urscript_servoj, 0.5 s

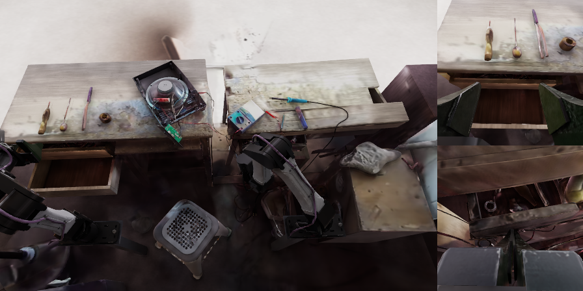R joints 43 149 44 77 52 22, 369 -223 -108, 94 -20 -29, -20 -98 2, 0. L joints 60 84 37 20 56 22, 290 634 143, 97 2 -25, 2 -100 1, 87. Camera -152 -49 933, 47 -2 -88, -3 -100 0
servoj([0.7560, 2.5994, 0.7598, 1.3403, 0.9040, 0.3801]) # right
rq_move(255) # right
servoj([1.0392, 1.4595, 0.6436, 0.3496, 0.9728, 0.3790]) # left
rq_move(1) # left

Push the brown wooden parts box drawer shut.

servoj([0.6679, 2.5569, 0.9220, 1.1950, 0.8195, 0.3126]) # right
